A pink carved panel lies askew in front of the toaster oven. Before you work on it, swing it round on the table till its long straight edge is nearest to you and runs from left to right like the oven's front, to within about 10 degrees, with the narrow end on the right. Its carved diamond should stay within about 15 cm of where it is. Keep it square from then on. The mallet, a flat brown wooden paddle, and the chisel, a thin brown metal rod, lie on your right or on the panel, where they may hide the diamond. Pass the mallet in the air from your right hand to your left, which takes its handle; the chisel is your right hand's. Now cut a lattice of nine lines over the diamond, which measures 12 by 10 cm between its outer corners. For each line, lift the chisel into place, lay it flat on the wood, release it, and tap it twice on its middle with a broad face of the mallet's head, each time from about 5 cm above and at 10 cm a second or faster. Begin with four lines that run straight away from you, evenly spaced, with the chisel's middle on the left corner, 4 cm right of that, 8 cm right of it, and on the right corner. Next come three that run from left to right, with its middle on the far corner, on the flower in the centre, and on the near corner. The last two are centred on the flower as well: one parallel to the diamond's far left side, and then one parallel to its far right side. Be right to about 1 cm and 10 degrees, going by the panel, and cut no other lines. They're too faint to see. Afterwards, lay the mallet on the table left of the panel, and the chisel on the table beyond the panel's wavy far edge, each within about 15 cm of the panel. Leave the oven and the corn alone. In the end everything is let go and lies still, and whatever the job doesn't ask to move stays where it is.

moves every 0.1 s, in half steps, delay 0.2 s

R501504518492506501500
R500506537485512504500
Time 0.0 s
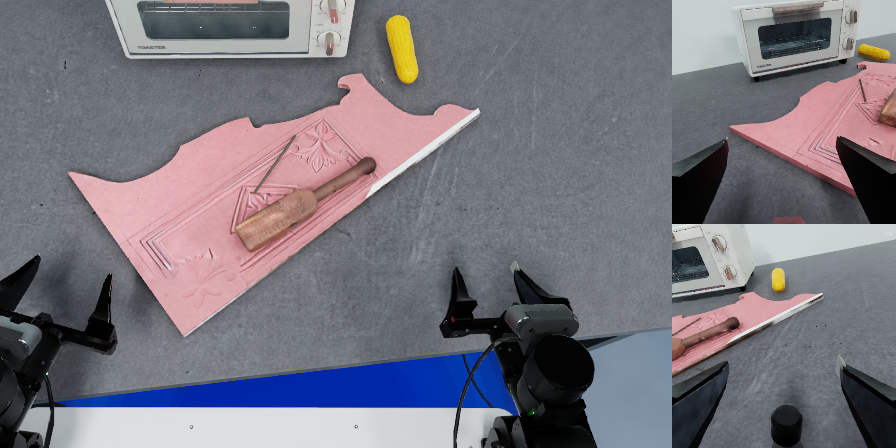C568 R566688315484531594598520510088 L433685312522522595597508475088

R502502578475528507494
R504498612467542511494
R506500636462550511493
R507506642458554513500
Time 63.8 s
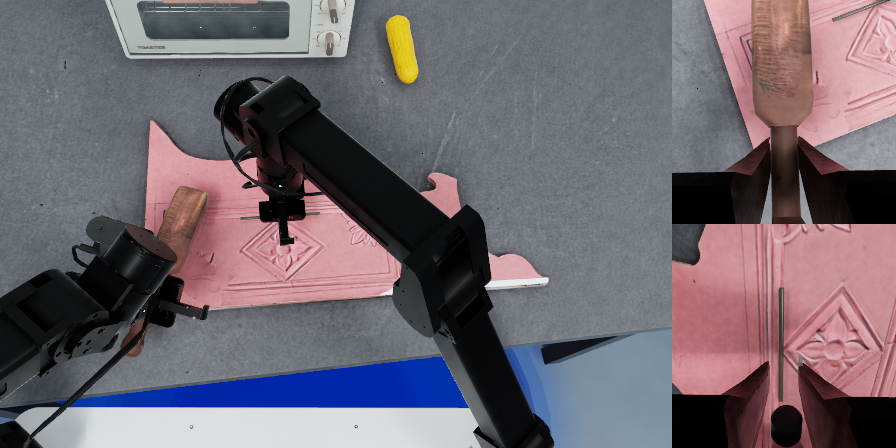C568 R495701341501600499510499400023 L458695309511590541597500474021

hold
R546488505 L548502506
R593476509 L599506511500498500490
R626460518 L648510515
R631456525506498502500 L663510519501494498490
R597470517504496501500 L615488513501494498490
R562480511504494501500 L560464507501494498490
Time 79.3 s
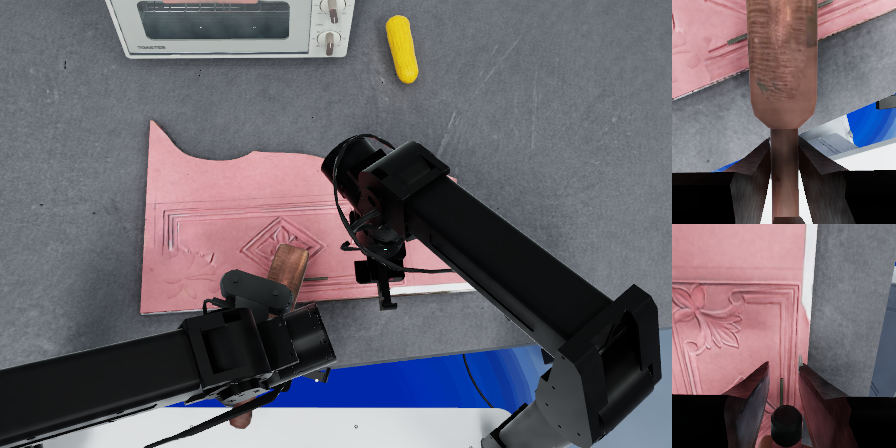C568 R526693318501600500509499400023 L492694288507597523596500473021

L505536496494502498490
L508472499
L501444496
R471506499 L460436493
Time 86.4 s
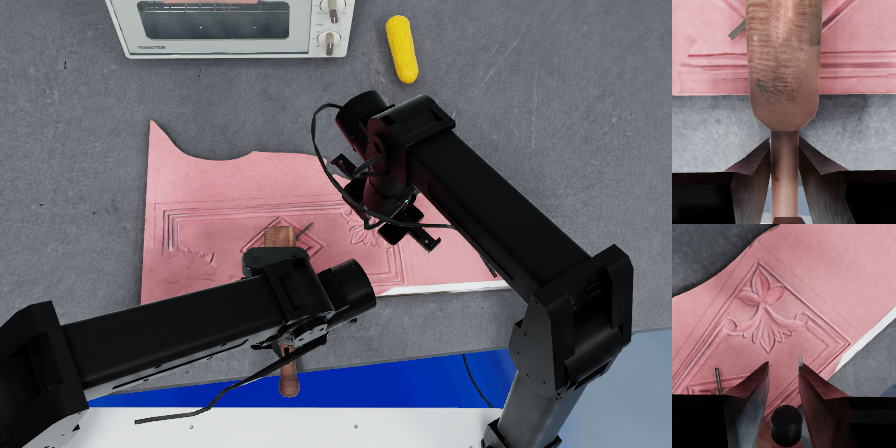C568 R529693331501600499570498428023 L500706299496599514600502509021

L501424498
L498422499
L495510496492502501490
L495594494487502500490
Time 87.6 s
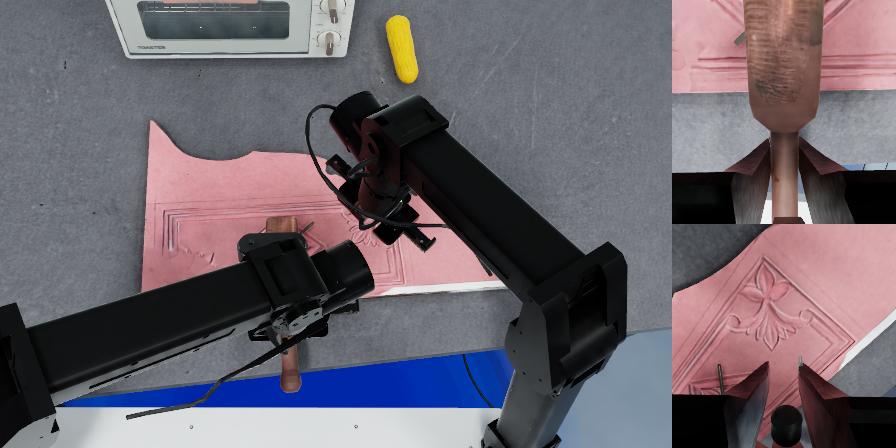C568 R523694330501600498571498430023 L494697298499599510600500509021

R368534484 L374498486
R401526486501506498500 L417498491
R458512496501508498500 L468500496
R493504500500506497500 L491500498
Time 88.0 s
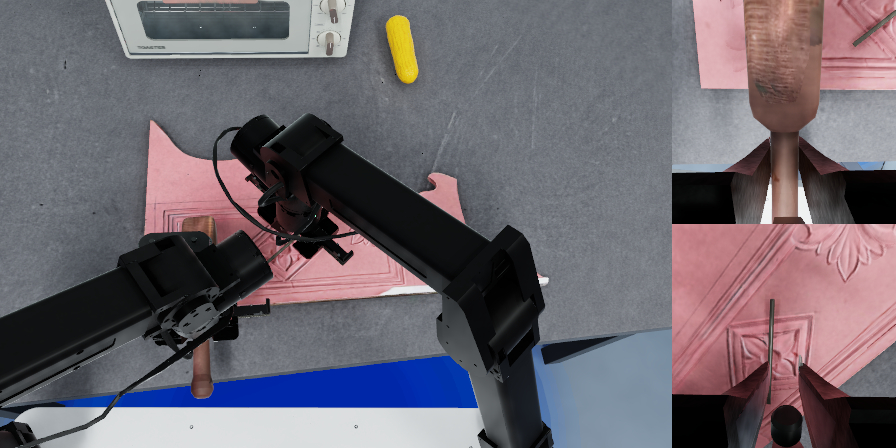C568 R498700327500600499572499431023 L469695296497600509599502510021

R506500502 L504500498
R506500502 L504498498
R507502500 L504498498
R507502500
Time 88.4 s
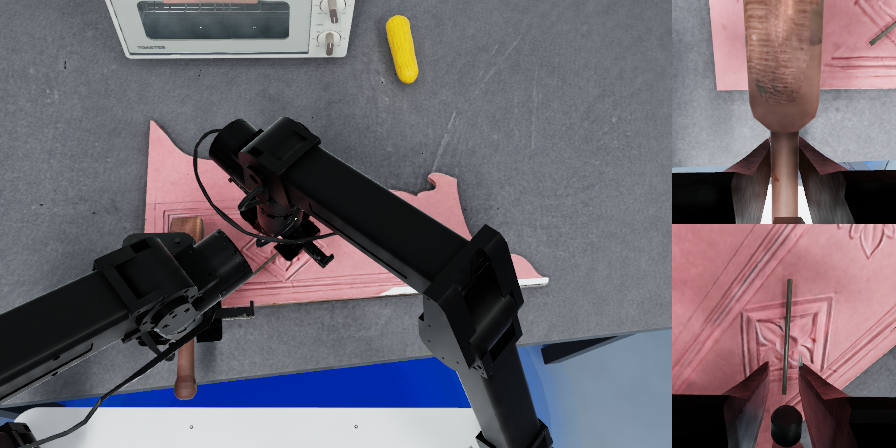C568 R496701327500600499571500429023 L468695296498600509600502509021

R504502501
R504502501
hold
hold
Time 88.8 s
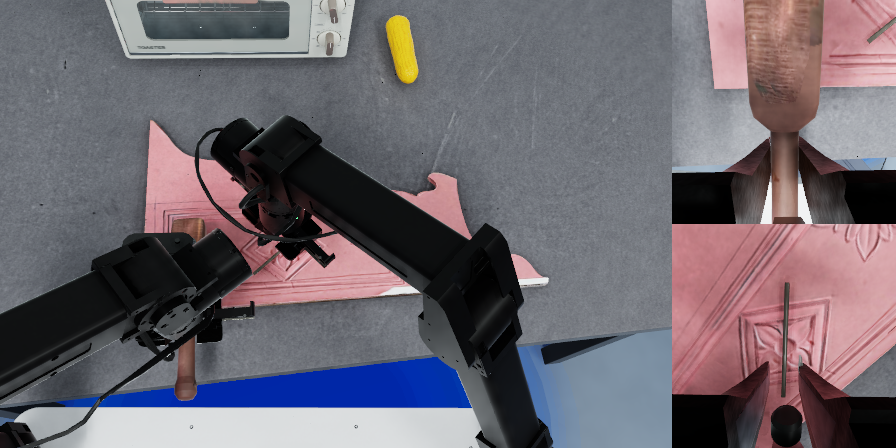C568 R497701327501600499570499429023 L468695295499600508600501508021

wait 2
R500522500 L494500501500504500490
R502544501 L489500502500510500490
R500544503502502501490 L475500504499524502490
R496532505502502501490 L466502502499534502490
R495512506503502502480 L458502503499542502490
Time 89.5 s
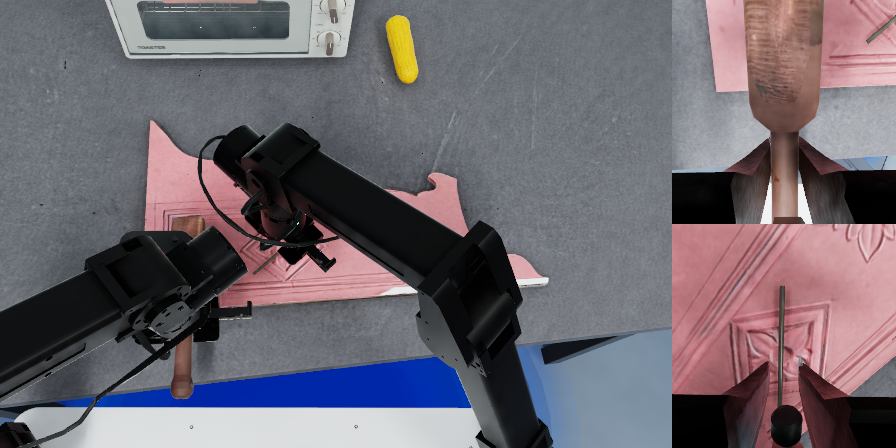C568 R498707327502600499570497428017 L465695296500600508600500500021

R498506503502500501486 L456502502500548500490
R499494502 L462502501500544500490
R499486502 L469502502500540500490
R497472500500478500500 L483502500498526499490
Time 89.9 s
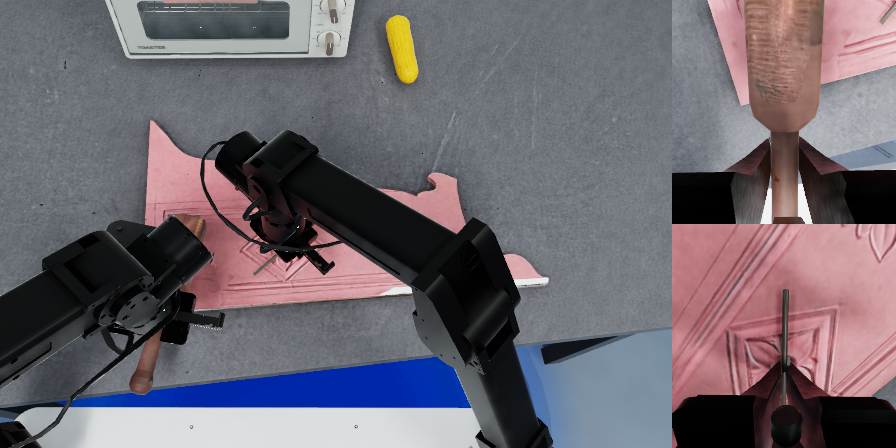C568 R497708327502600499569498428004 L458695297502600508597500477021

R497460500502458501497 L491502498498516499490
R500470500502430501497 L500502497498508499490
R500484497500412500497 L502502497
R497490500499404502497 L502502497
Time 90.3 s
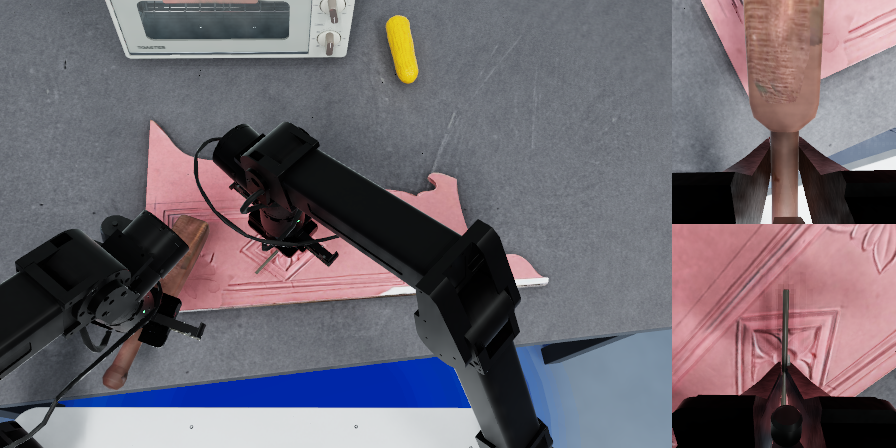C568 R497704327502600499583498444004 L455695297502600508594501466021

R494494501500400503497 L502502497
R496498499500400503497 L502502497
R496498499500400503497 L502502497
R496498499499400502497
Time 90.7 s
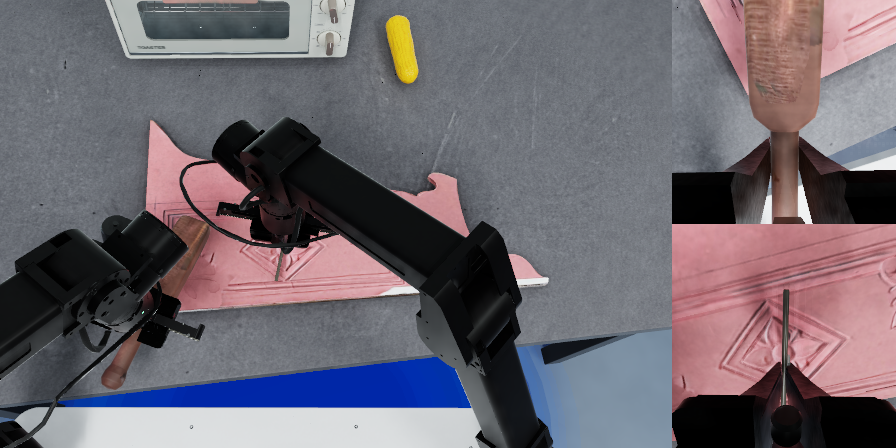C568 R498702327502600499600498499004 L455695297502600508594500466021

R493496500499400502497
R493496500500400503497
R493498500500398503497
R493508500500422503497
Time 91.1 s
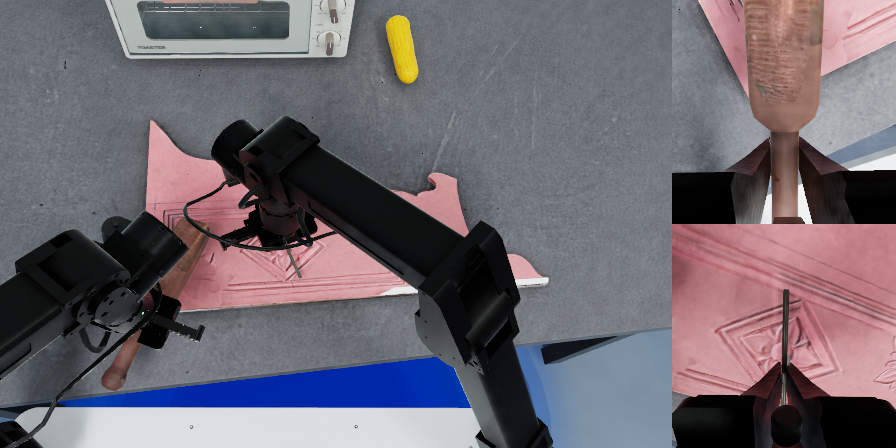C568 R499702327502600499584499555004 L455695297503600507594500466021

R491518498500448503497
R491524498499474504497
R488526499499486504497
R489520502501494506514
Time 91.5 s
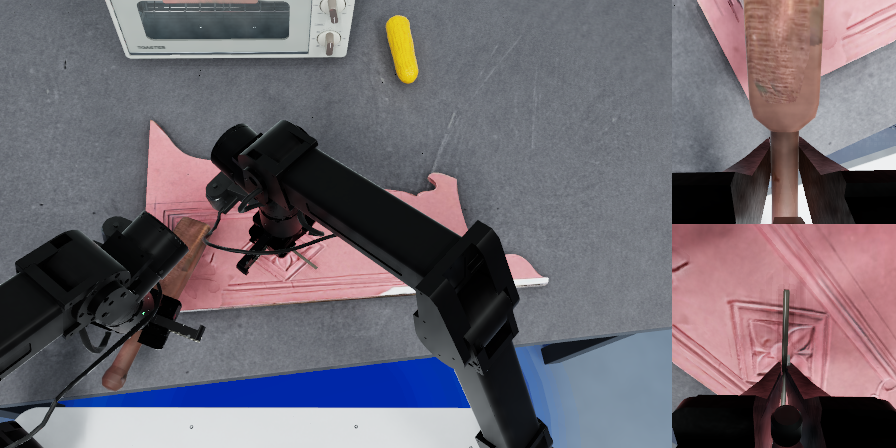C568 R499705327503600499559499581004 L456695297503600507594500465021

R489514502501496506505
R489502502501498506518
R490494500499498504513
R491470498499498504510
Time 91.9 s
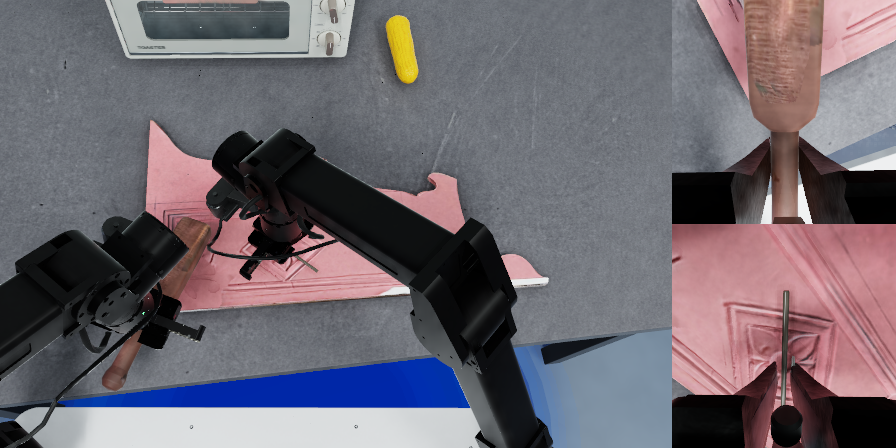C568 R499708328503600499558499582014 L456695297503600507594500465021

R491448498
R492460497
R492478497
R492492497
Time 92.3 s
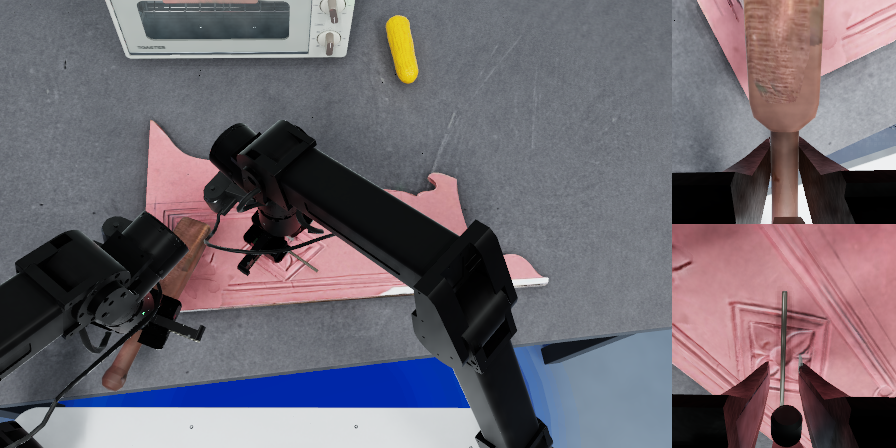C568 R499702328503600500558499582023 L456695297503600507594500465021

R491494498
R491496498
R491496498
R491496498
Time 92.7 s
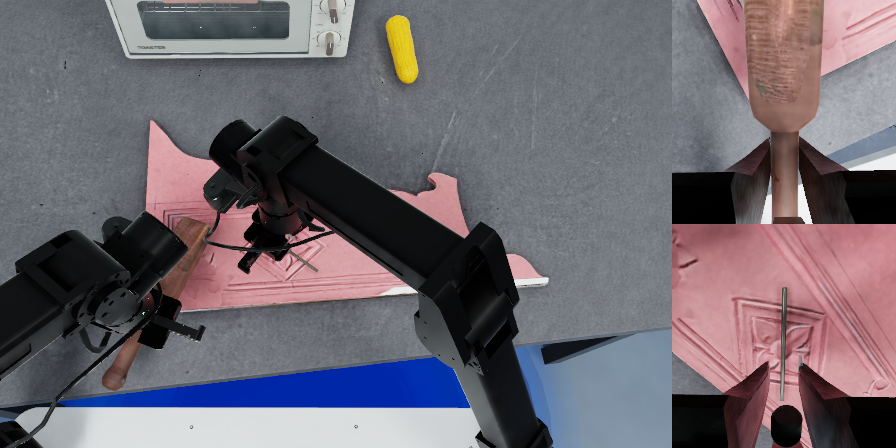C568 R499702328503600499558499582023 L456695297503600507594500465021

R493496500
R494496501
R497498500
hold
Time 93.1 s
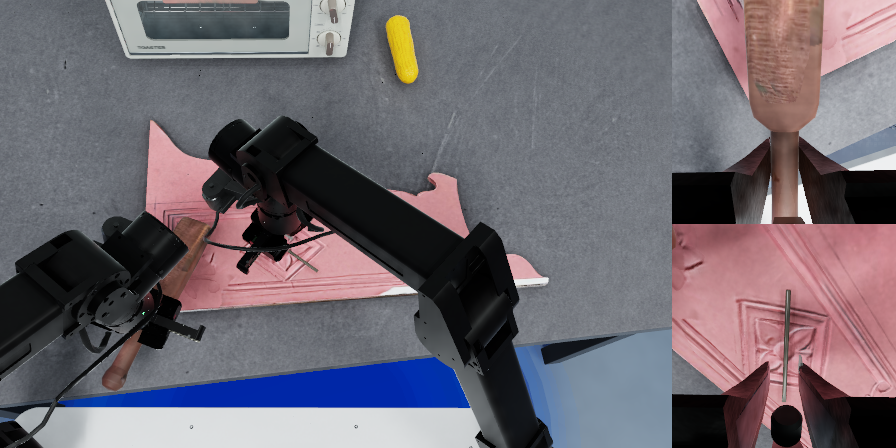C568 R498701328502600499557500582023 L456695297503600507594500465021

hold
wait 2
R552488504 L551504505497500500490
R603476509 L603506509494500501490
R644464517 L654510514
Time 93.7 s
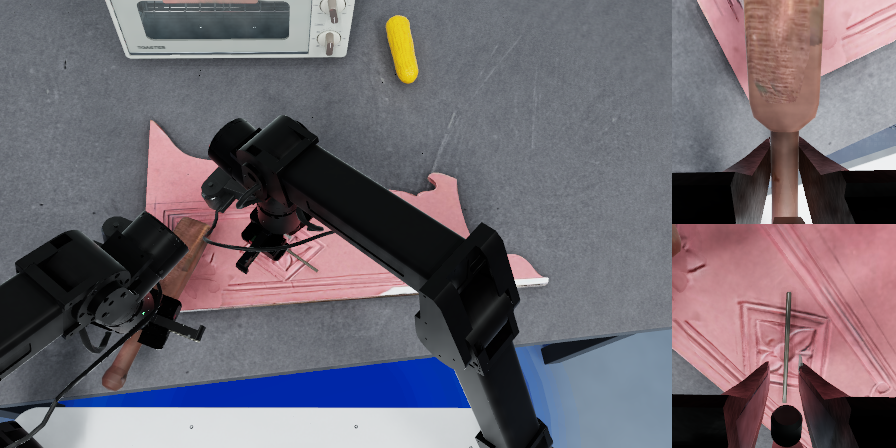C568 R503700327501600499557501582023 L461696297502600506593500464021

R652466520 L671510517
R613476512 L625488513
R574484508 L566462509502494501490
R533496499 L514522505498494506490
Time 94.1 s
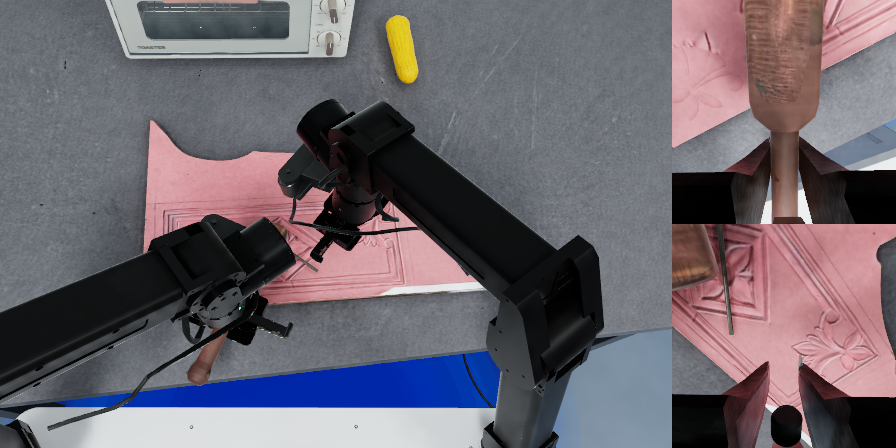C568 R526694331500600499559500581023 L487697299504600505593498463021

R515500496 L497602500493498510490
R505502496 L491596498491498508490
R504502498 L498538503
R504502498 L501474506
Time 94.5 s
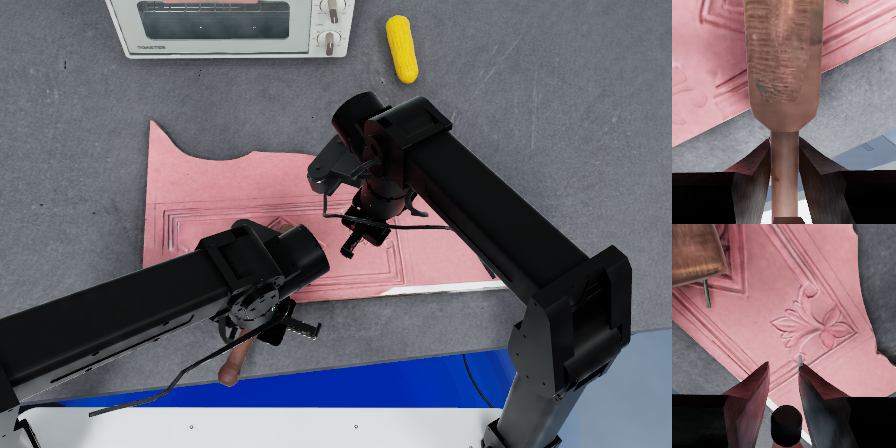C568 R530693331500600499557500582023 L489706299500600502594500465021

L496446502
L495426504
L493424502
L488510499494500508490
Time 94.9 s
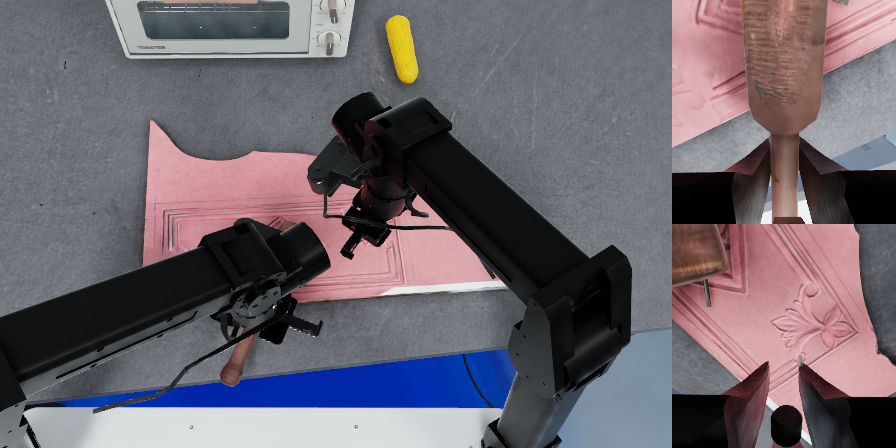C568 R530693331501600499557500582023 L490696300503600502594498465021

L490594497488500509490
L491592498490500507490
L499540502
L501474506
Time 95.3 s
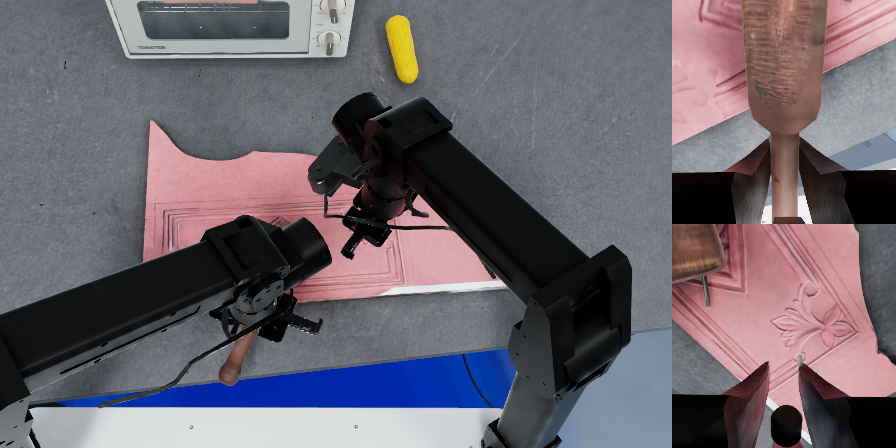C568 R530693331501600499557500582023 L489706299498600497594501465021

L496444502
R468508496 L457436498
R438514494 L415448494
R384528489 L360474488498498506490
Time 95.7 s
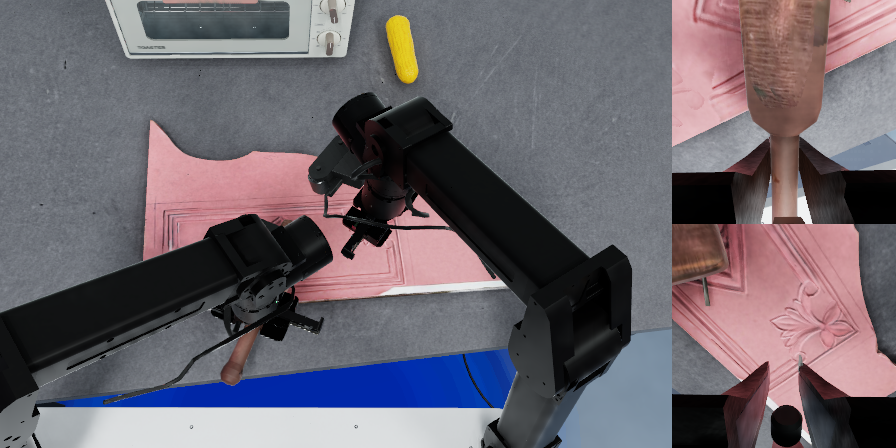C568 R530693330501600499557500582023 L489699300502600499594498465021

R351536489 L335494485498500506490
R364534489 L364500486
R398528489 L406500493499504504490
R451514496500506500500 L458500496499506502490
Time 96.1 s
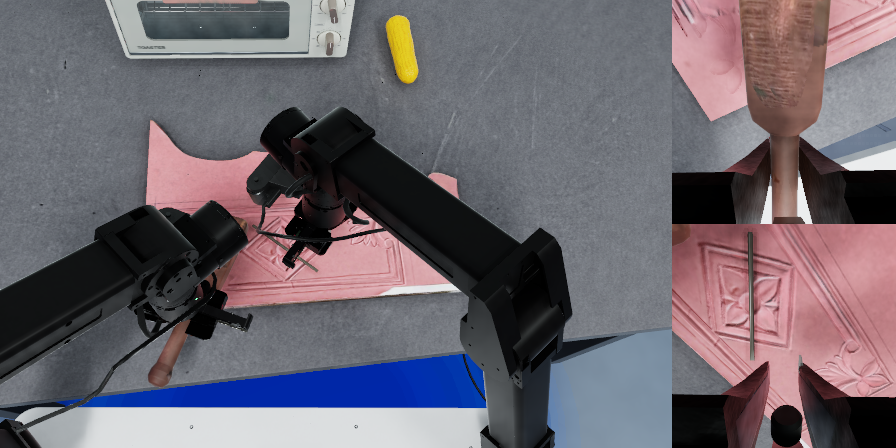C568 R505699328501600499554500584023 L462695297500600498595499468021

R483508500 L482500497
L495502496
L495502496
R499502502 L495500496
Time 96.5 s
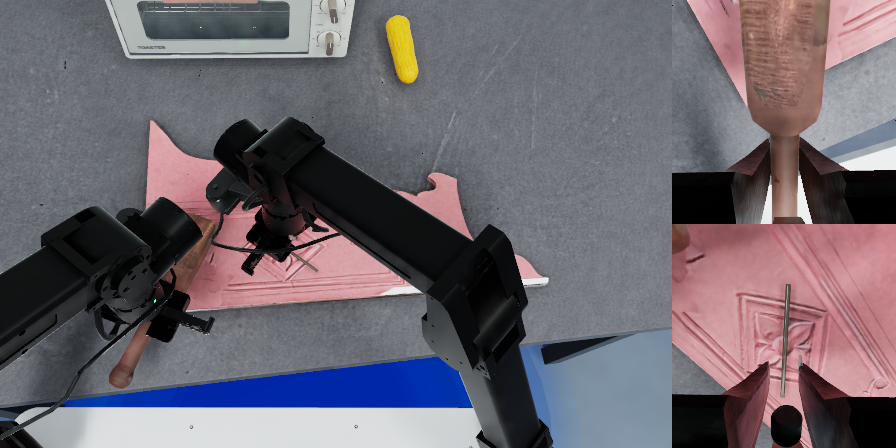C568 R500701327501600499556500583023 L457695297500600498594499466021

R499502502 L496500499
hold
hold
hold
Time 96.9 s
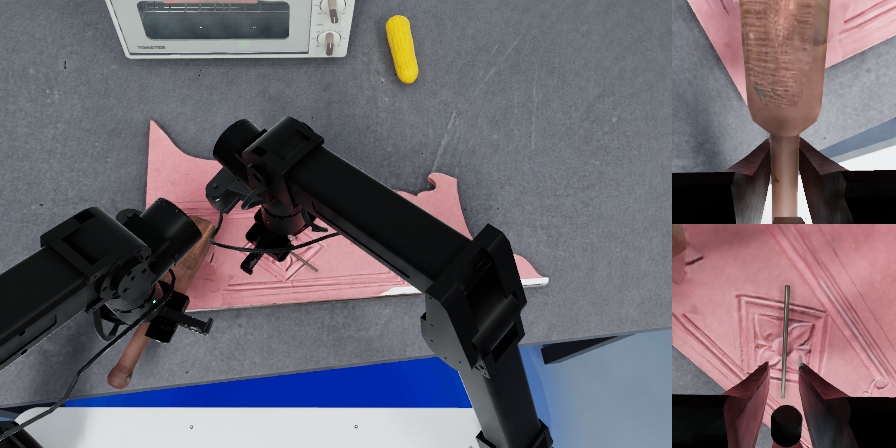C568 R499701327501600499557500582023 L457695297500600497594499465021

hold
hold
R500522500500502500500 L488502513500494500490
R500544500500506500500 L474504528500488500490
R499546502500504500490 L446508557503474500490
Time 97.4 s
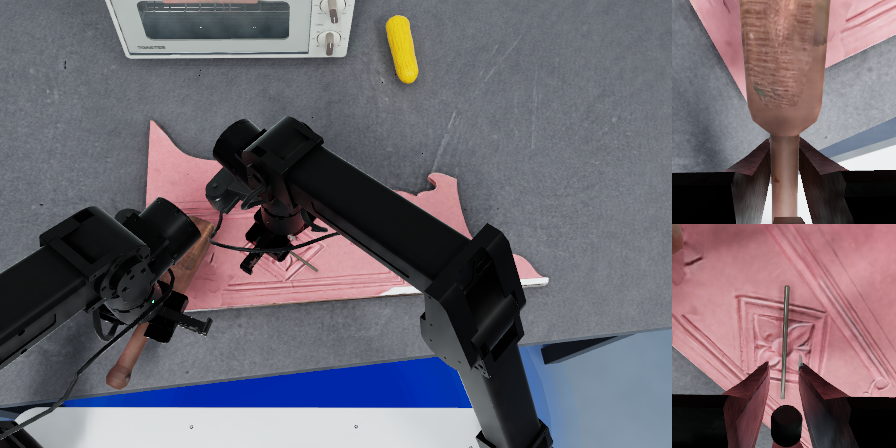C568 R499702327501600499557500582023 L456695297500600497594499466021

R498532503500502500490 L428508581504466501490
R498514503502500501480 L413510600506460499490
R500506500502500501486 L410512605506460499490
R500494500 L422520592504466501490
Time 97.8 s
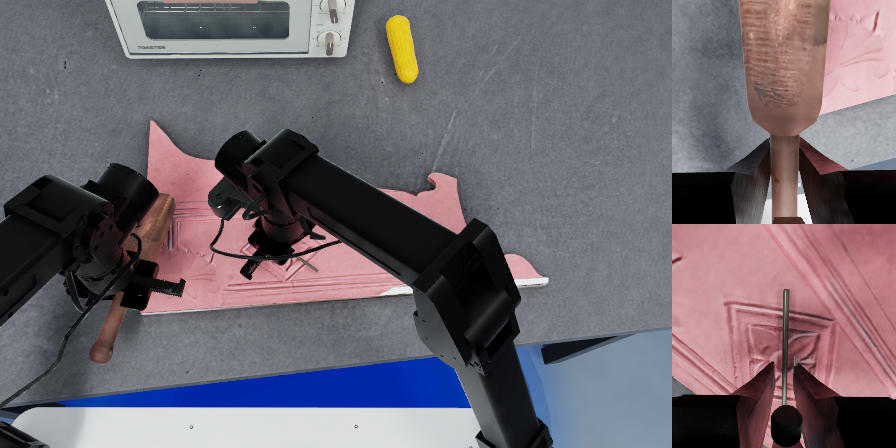C568 R499708328502600499559500581005 L443697310500600497599500488021

R500486500 L436526577504472501490
R506476512 L464538548503484500490
R511468526 L480546530504492498490
R528464560506488499497 L494548518
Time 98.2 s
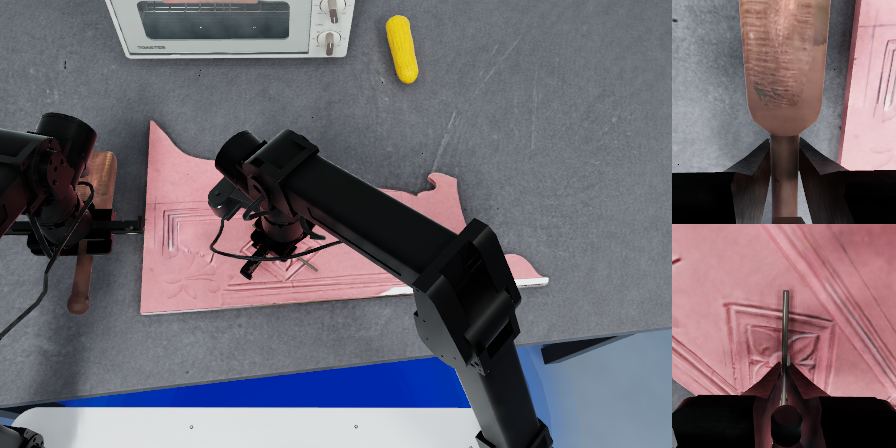C568 R499706328501600499559500581004 L430702324500600498600500508021

R543468587509478494497 L496548512
R555482610516464492497 L500532510503500500514
R558496620522452491497 L501520508503500500509
R559506626524446491497 L501508506501500498528
